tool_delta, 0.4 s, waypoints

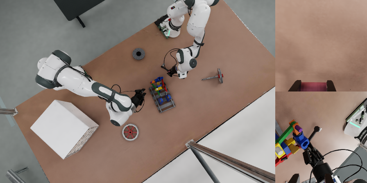R 37 1161 212, 52 55 66, -19 -67 72, 33. L 286 1408 445, -31 94 9, -51 -8 -85, 34. Camera 1466, -1 98 18, 100 1 0

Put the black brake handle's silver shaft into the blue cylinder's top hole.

R470545512459516527499 L444575404487514485466
